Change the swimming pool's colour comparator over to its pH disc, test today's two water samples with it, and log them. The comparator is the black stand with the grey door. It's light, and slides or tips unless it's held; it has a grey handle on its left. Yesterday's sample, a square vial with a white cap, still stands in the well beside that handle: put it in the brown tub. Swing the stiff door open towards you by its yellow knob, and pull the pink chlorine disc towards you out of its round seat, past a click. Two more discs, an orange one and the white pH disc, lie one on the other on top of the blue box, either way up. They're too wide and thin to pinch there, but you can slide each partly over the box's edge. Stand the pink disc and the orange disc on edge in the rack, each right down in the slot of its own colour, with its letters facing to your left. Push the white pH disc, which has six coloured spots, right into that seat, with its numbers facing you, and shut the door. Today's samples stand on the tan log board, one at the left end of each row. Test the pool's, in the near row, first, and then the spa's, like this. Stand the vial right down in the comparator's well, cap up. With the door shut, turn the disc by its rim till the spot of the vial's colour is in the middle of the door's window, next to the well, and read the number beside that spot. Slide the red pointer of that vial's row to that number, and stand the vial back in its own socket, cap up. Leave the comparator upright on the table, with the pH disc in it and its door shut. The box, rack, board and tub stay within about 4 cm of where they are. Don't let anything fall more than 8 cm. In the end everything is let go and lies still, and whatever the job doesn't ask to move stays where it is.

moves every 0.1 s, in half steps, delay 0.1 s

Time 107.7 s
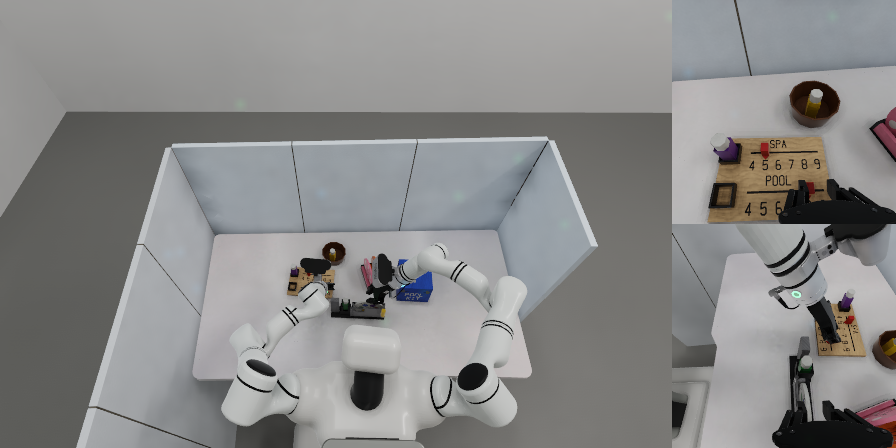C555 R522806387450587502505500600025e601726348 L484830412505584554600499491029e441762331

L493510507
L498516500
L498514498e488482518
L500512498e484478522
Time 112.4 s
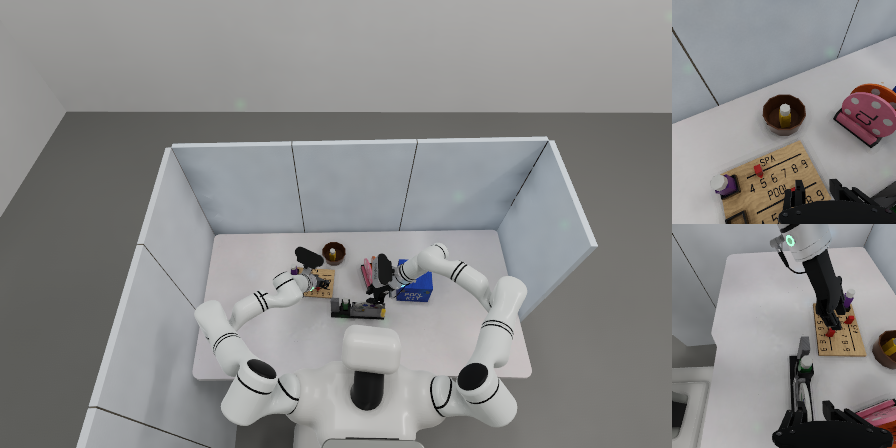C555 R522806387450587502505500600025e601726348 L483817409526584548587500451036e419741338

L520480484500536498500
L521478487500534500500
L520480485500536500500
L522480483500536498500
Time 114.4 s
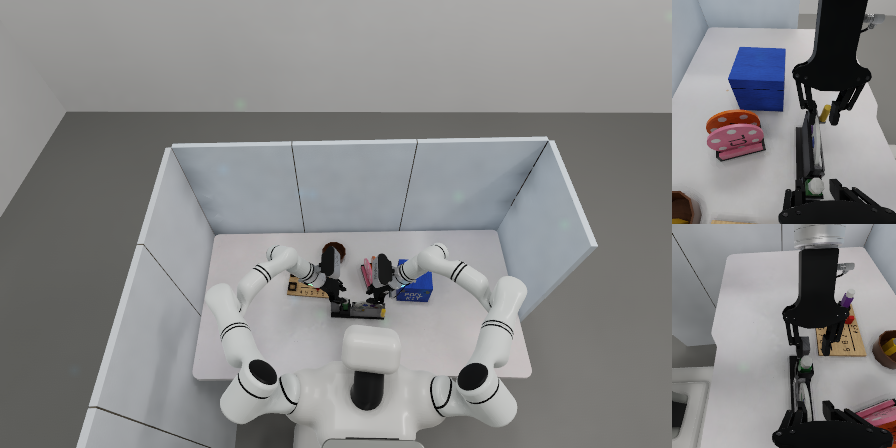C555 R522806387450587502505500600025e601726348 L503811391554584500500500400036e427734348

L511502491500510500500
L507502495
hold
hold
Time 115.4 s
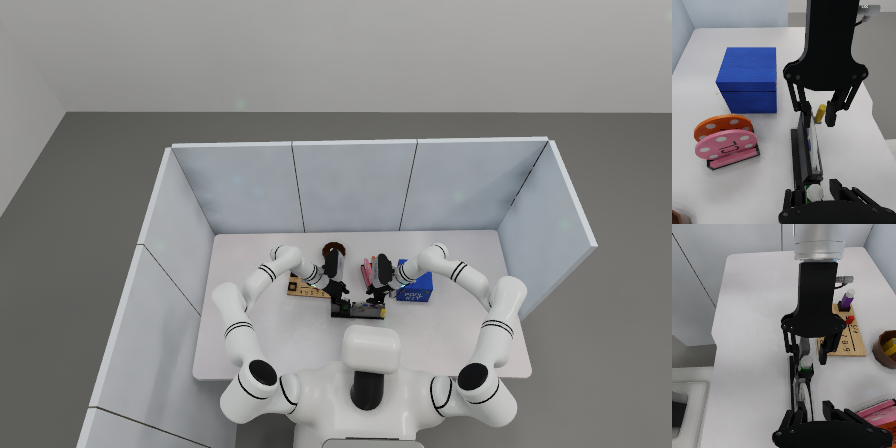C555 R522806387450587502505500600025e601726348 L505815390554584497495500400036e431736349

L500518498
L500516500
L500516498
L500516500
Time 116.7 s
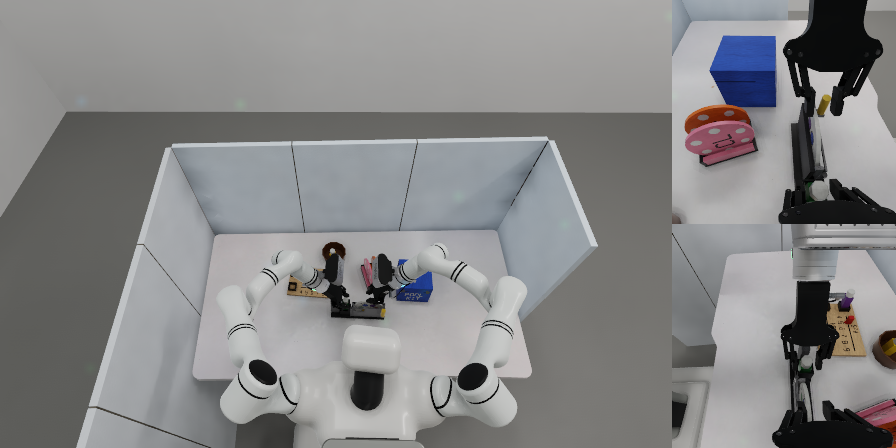C555 R522806387450587502505500600025e601726348 L505821390554584497495500400030e433739348

L500500500500498500476
L498500500500498500481
L498500500500500500481
L496500500500500500481
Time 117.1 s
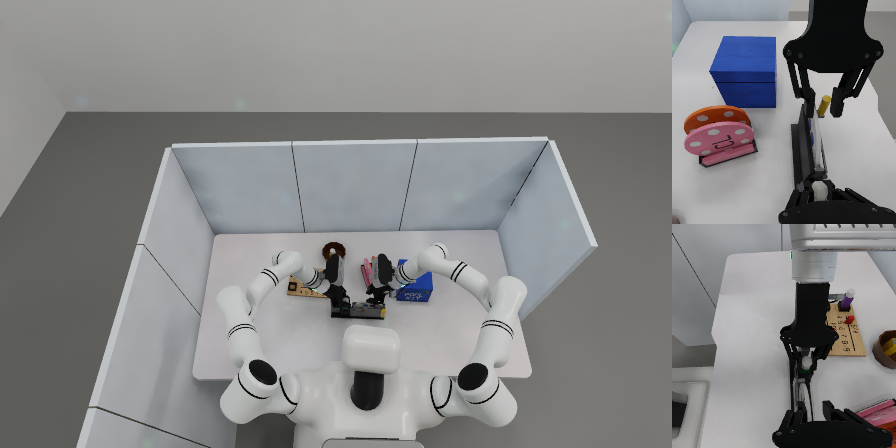C555 R522806387450587502505500600025e601726348 L506821389554584498496500400019e433739348

L496476500
L496450502
L497436504
L497434504
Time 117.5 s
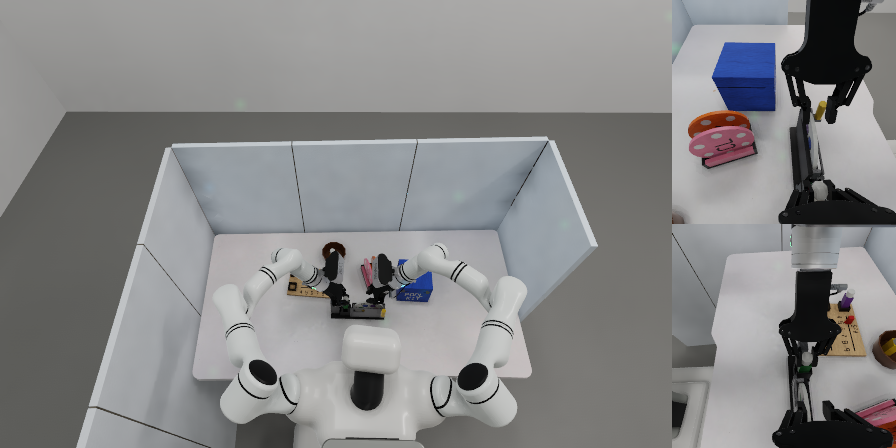C555 R522806387450587502505500600025e601726348 L505815389554584497496499400019e430736348

L487430512500490500490
L476426521500480500490
L463454531502470500490
L456484533502464500490
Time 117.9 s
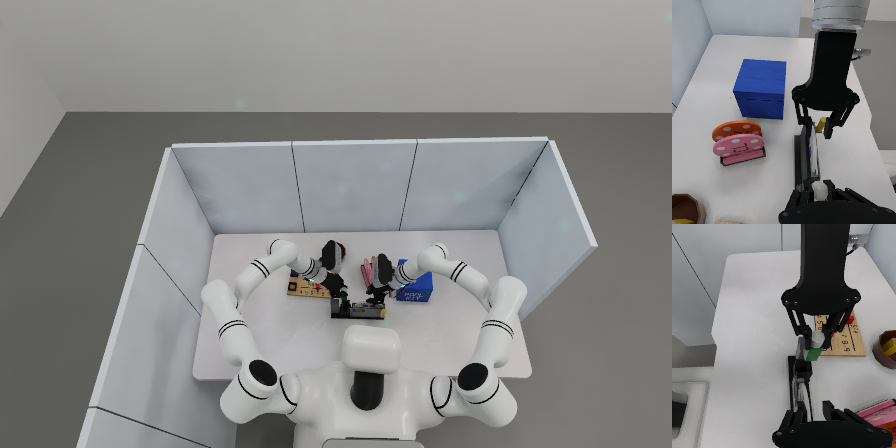C555 R522806387450587502505500600025e601726348 L503802392555584502506499400019e425730348

L450500534500460502490
L452500536502460502490
L452500534502462502490e469506474
L449504530502462502490e471508473
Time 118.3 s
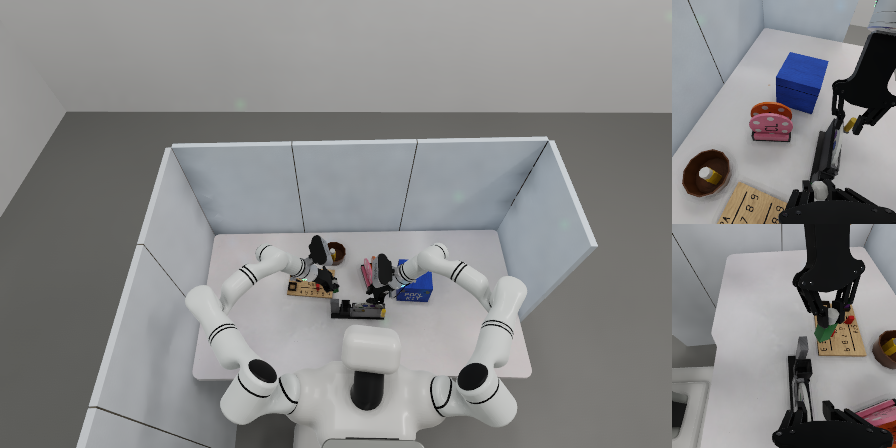C555 R522806387450587502505500600025e601726348 L495801398552584518534499406020e417728343

L451506526500460502490
L450506524500462502490
L449506524502462502490
L446510522502462502490
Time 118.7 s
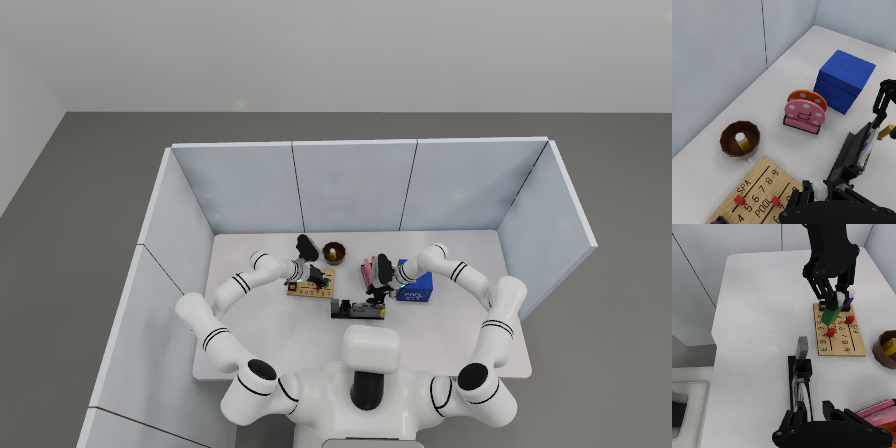C555 R522806387450587502505500600025e601726348 L486802403544584531560499420020e412729339

L446512521502462502490
L448512520502462502490
L448512516502462502490
L448512516500462502490
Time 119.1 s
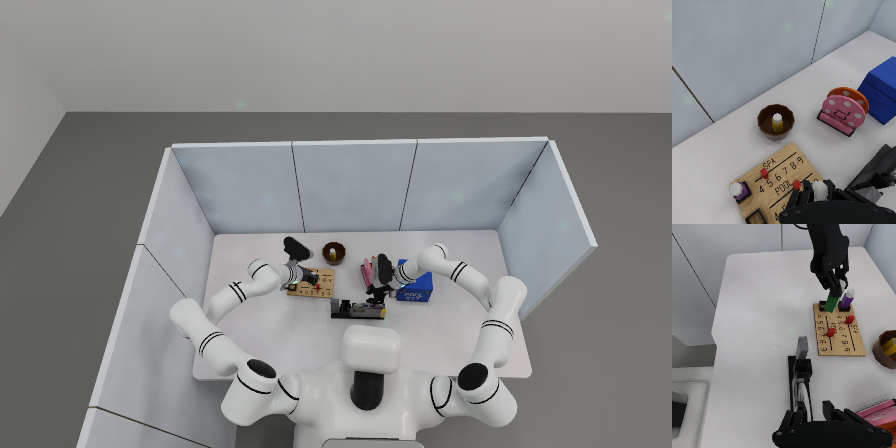C555 R522806387450587502505500600025e601726348 L475804408533584543580499440020e409730335

L450514516500462502490
L452512518500462500490e507534489
L452512516500462500490e511536491
L451516514500460500490
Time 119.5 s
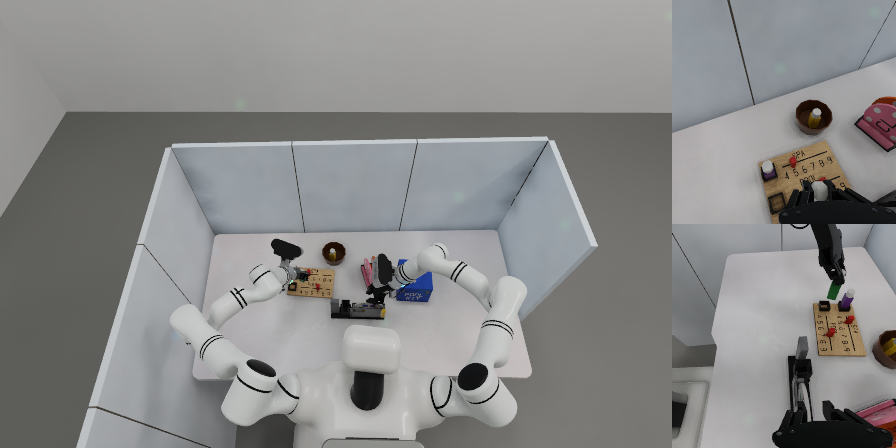C555 R522806387450587502505500600025e601726348 L465806412519584551594500466020e410735333

L457528511500466502490
L463534512500472500490
L470534506498478500490
L482532502498490500490
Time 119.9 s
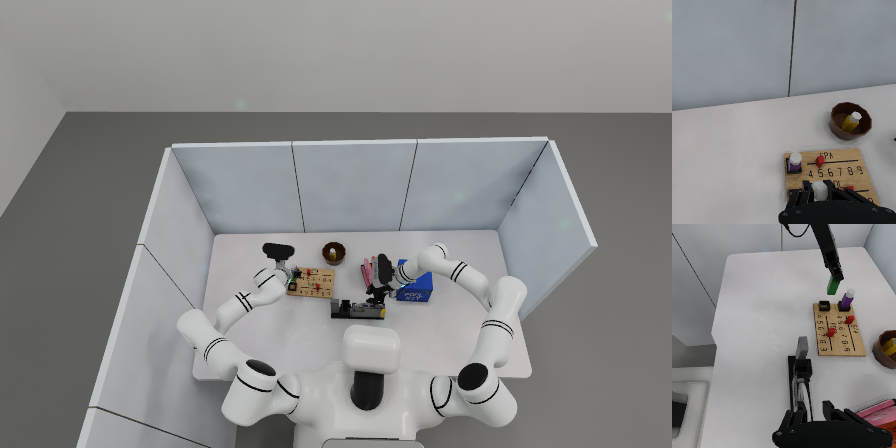C555 R522806387450587502505500600025e601726348 L456811414506584554599500489020e412740332

L494532501
L494530499
L496522498e507520489
L496518498e507518489
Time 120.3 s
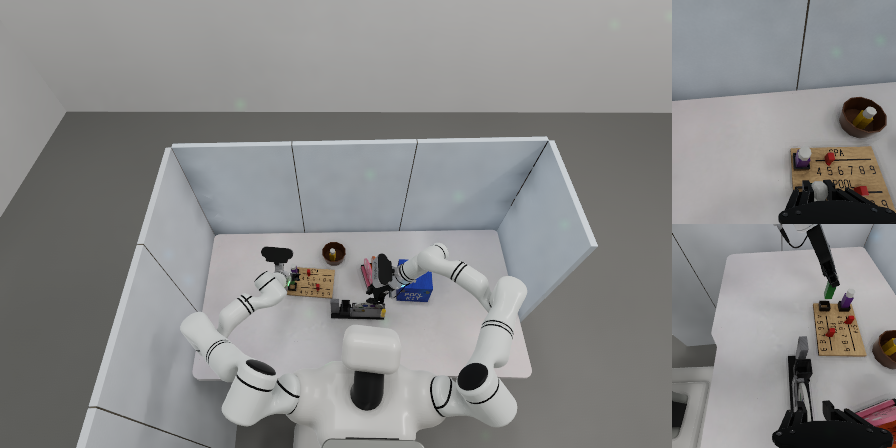C555 R522806387450587502505500600025e601726348 L454817415505584554600500491020e413743331

L498516498
L498514500
L498514500
L496516498
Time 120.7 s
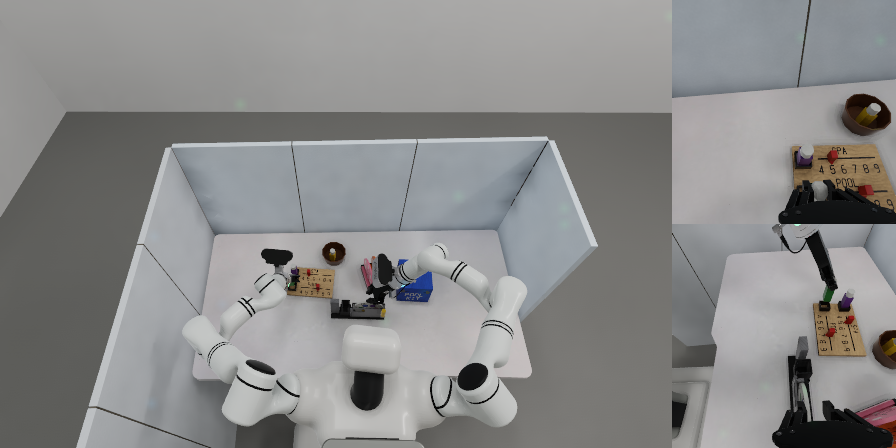C555 R522806387450587502505500600025e601726348 L454820415505584554600500491020e414746330

L498512498
L498506500
hold
hold
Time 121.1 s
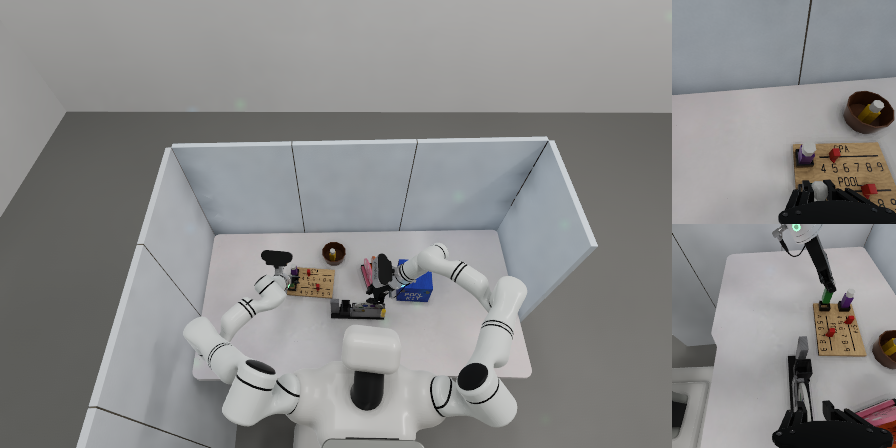C555 R522806387450587502505500600025e601726348 L453822414505584554600500491020e415746329

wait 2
L502504500500498500490
L502510502
L504512502
L502510500
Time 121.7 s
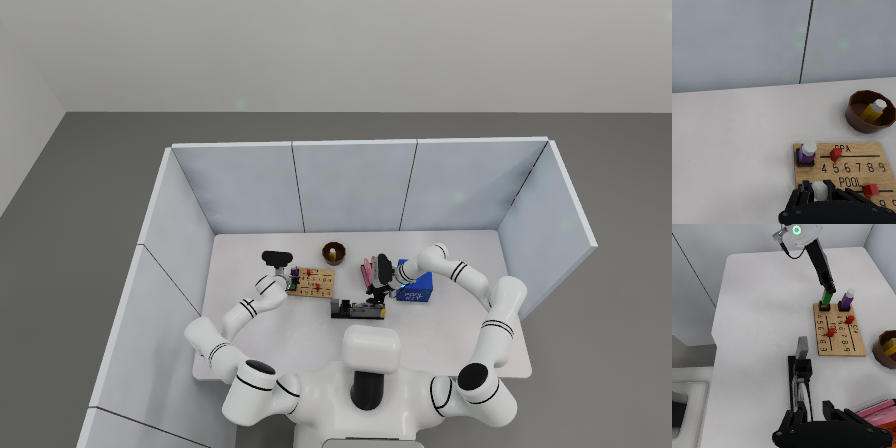C555 R522806387450587502505500600025e601726348 L453823415504584554600500492020e415747330

L502510500
L500514500
L498516500
L500516500
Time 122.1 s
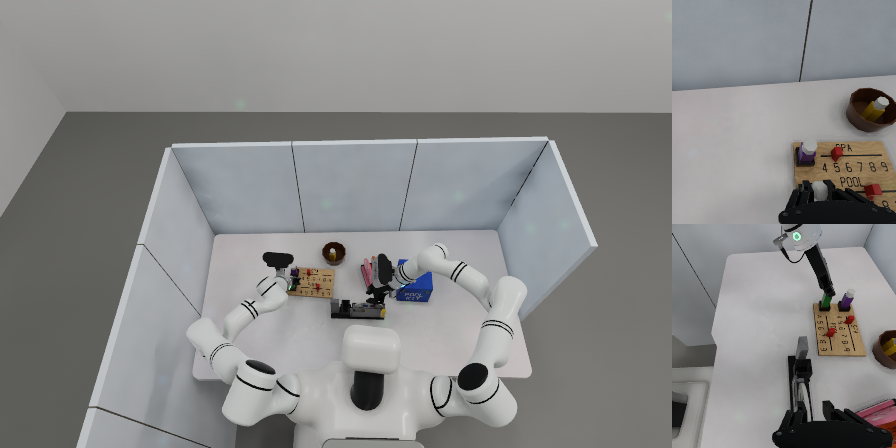C555 R522806387450587502505500600025e601726348 L454825415505584554600500492020e416748329

L500514500
L500514498
L500510498
L500504498
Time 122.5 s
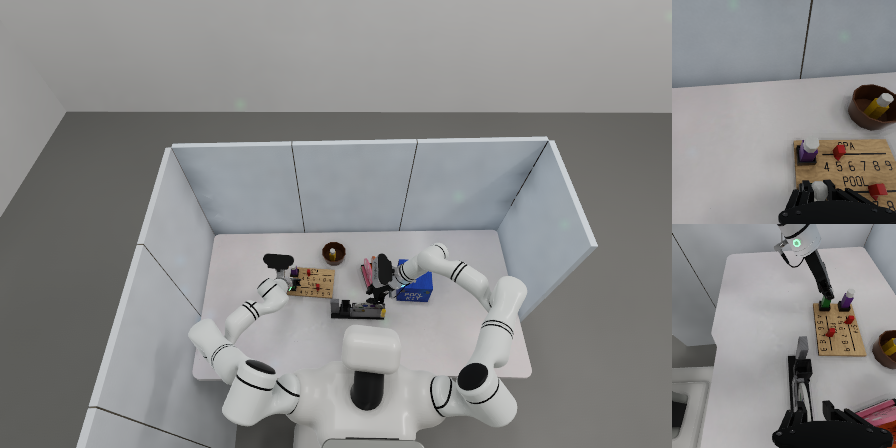C555 R522806387450587502505500600025e601726348 L454828415504584554600500492020e417749329

hold
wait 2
L500502500500500500519
L500502500500500500519
L500500500500500500516
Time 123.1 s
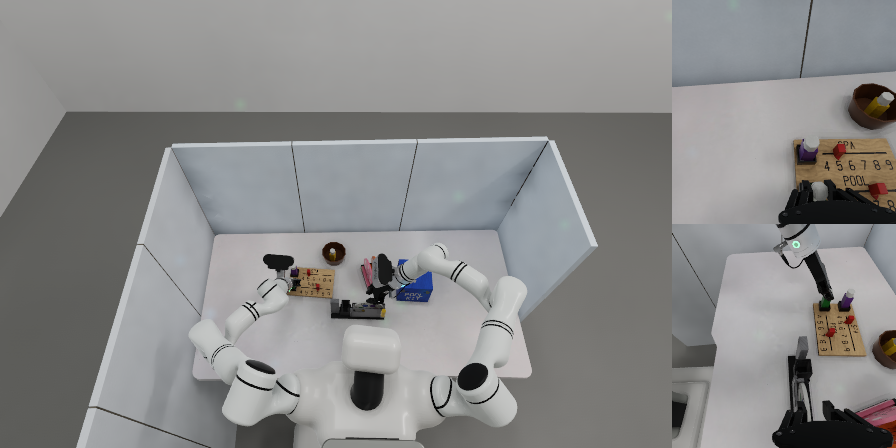C555 R522806387450587502505500600025e601726348 L454828415505584554600500492027e417750329

hold
hold
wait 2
L499462510
L501422522
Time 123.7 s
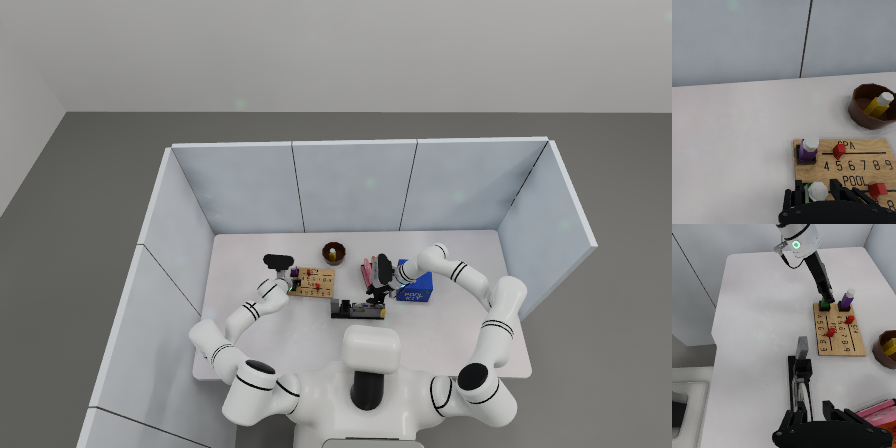C555 R522806387450587502505500600025e601726348 L454827414505585553600500492037e417749330

L501438542
L499482540
L500502532e520504516
L507500527e520506512
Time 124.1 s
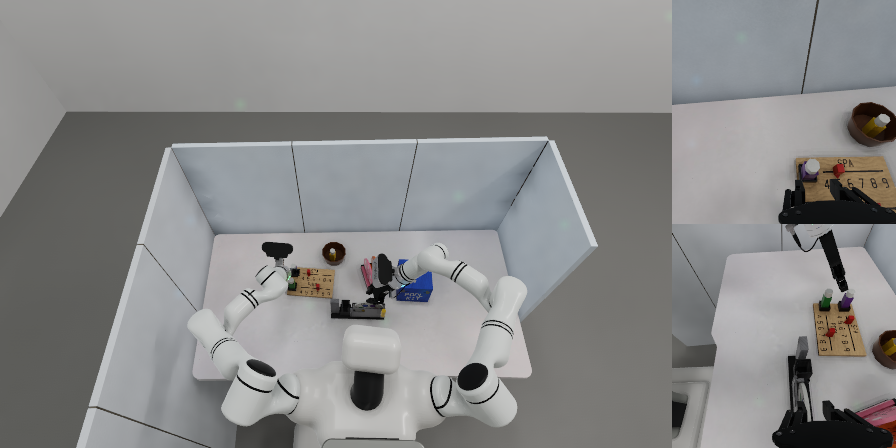C555 R522806387450587502505500600025e601726348 L453819421504584554600501492037e417744334

L508502519
L506502515
L506500517
L504500516
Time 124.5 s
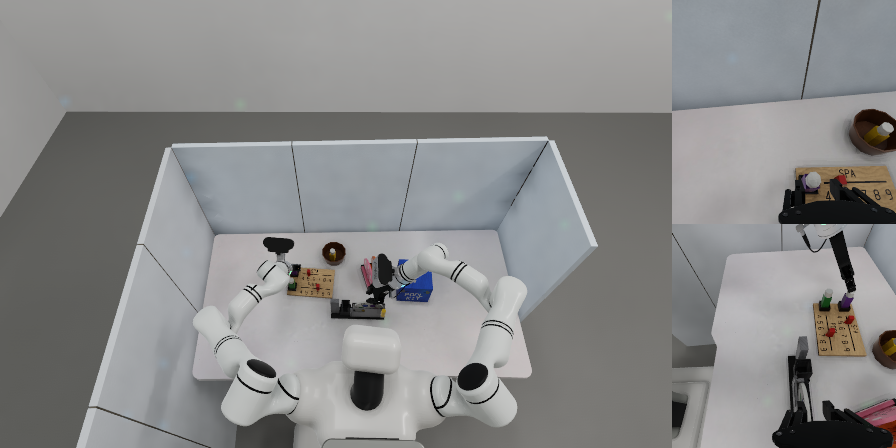C555 R522806387450587502505500600025e601726348 L454819425504584554600500492037e420745337

L504500516
L506498515
L505498509
L505498505
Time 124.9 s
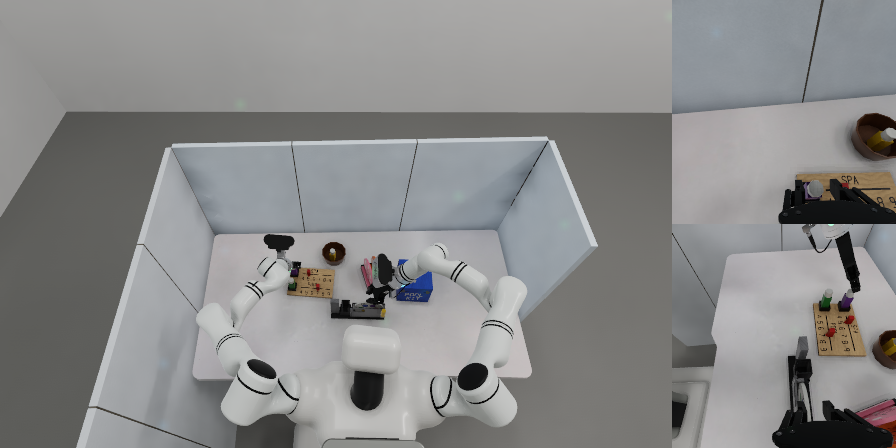C555 R522806387450587502505500600025e601726348 L454819428504584554600500492037e422744339

hold
hold
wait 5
L502514500
L502526502
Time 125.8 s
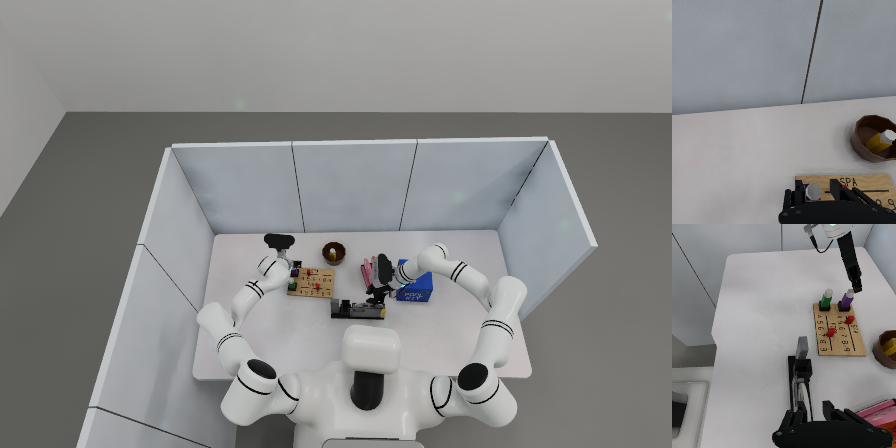C555 R522806387450587502505500600025e601726348 L454820429505584554600500492037e423744339

L502530500
L502522498
L500518498
L498516498
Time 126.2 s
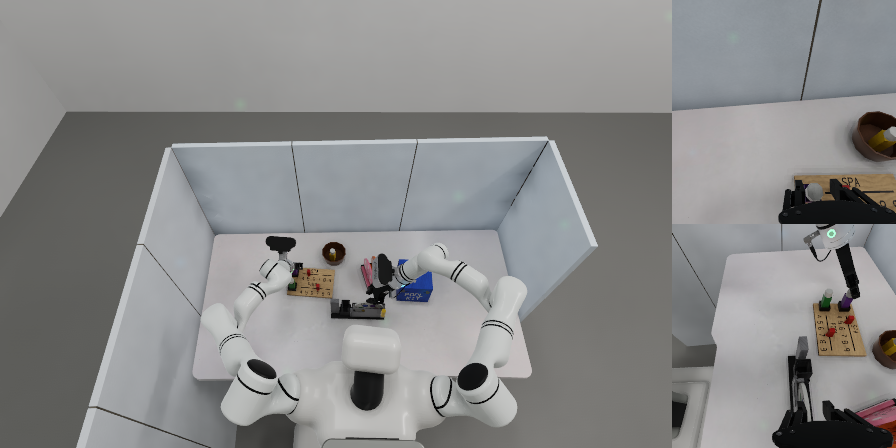C555 R522806387450587502505500600025e601726348 L455824429505584554600499492037e424746339

L498518498
L500516498
L500516498
L498514498
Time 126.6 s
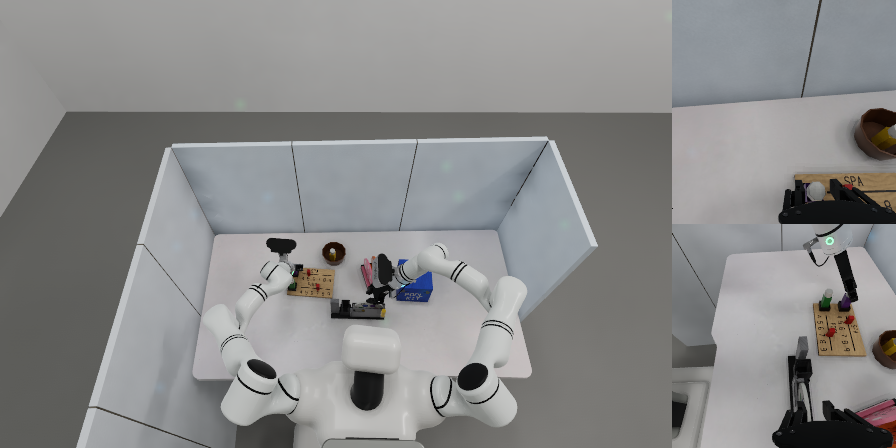C555 R522806387450587502505500600025e601726348 L455827429505584554600499492037e425747338

L498510498
L498504498
hold
hold
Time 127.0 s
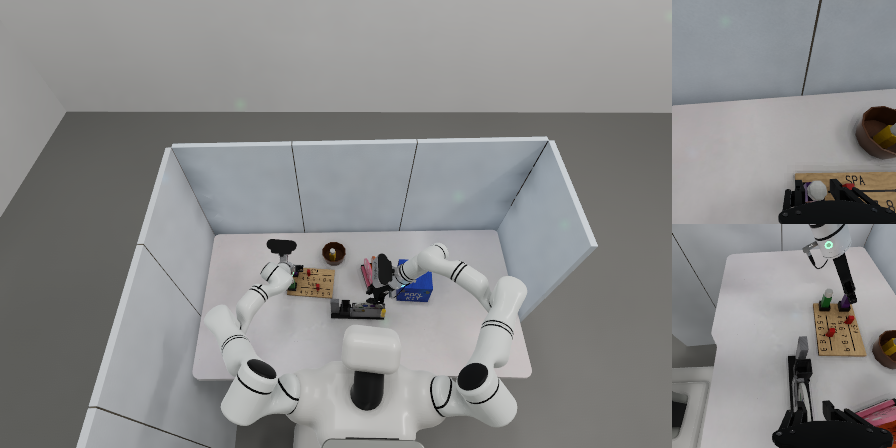C555 R522806387450587502505500600025e601726348 L455828429505584554600499492037e426748338

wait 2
L498502498502500500463
L498502498502500500463
L498502498500500500476
L498500500498500500481
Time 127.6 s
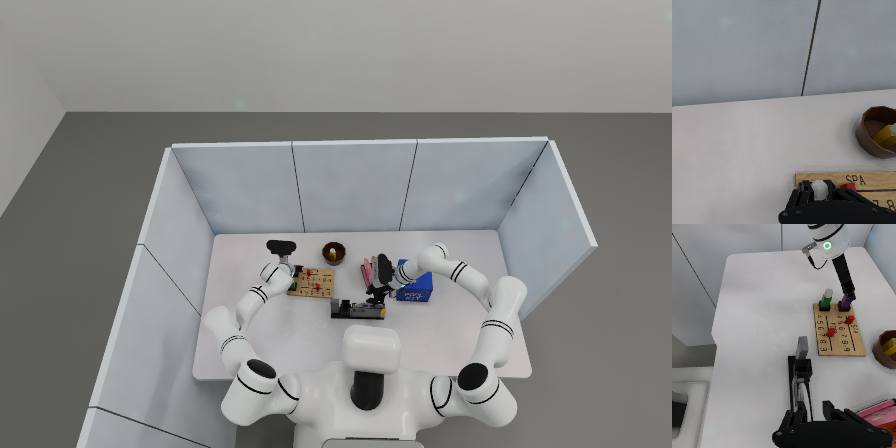C555 R522806387450587502505500600025e601726348 L455828429505584555600499492020e425748338

L500500500500500500481
L500502498500500500481
L500480498
L498456500
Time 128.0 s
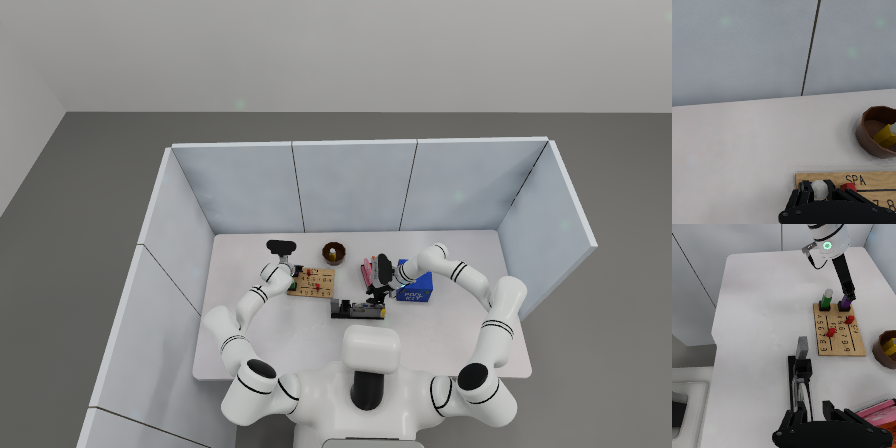C555 R522806387450587502505500600025e601726348 L455828429505584554600500492020e425747338

L498428502500516500490
L500410502500532500490
L505416495502534500490
L516434484502536500490
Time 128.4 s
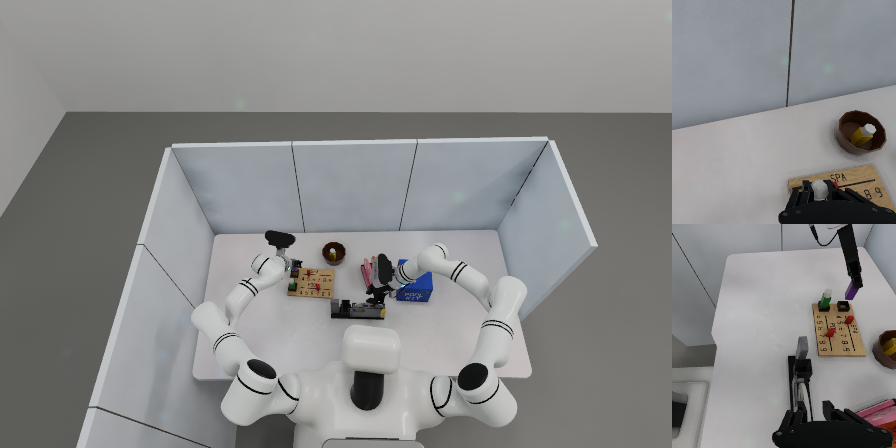C555 R522806387450587502505500600025e601726348 L457814428513584553597500476020e419741338

L535462470500538500490
L542476463500536500490e487496491
L551484458498536500490e495504493
L555488455498536498490
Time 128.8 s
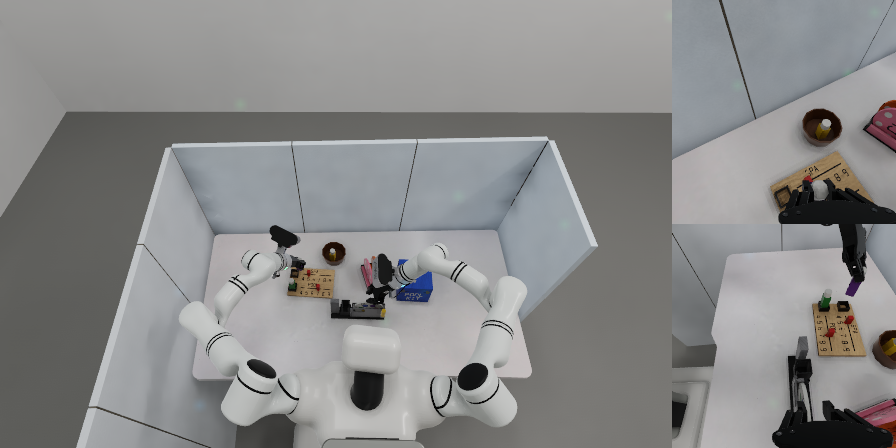C555 R522806387450587502505500600025e601726348 L464806422527584548586501449020e414736337

L559488455498538498490
L557486457500538498490
L556484459500538498490
L557484457500538498490
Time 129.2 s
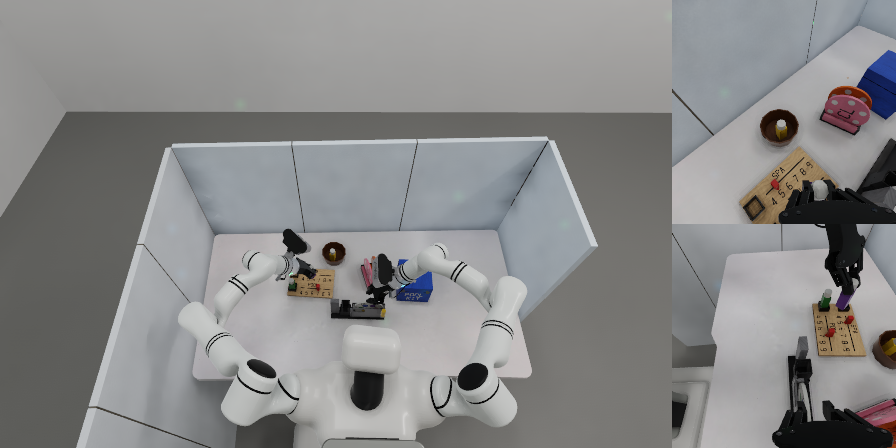C555 R522806387450587502505500600025e601726348 L476804413539584537568501427020e414736337

L558482459500538498490
L557484457498538498490
L557488457498538498490
L557492457500538498490
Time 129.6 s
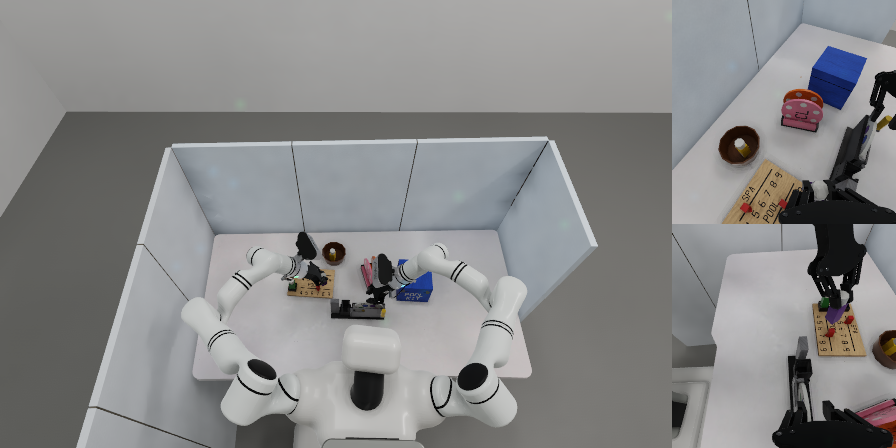C555 R522806387450587502505500600025e601726348 L487802404548584525545501411020e416735340

L555496457500538500490
L553502457498538500490
L550504460498536498490
L542506465498530498490
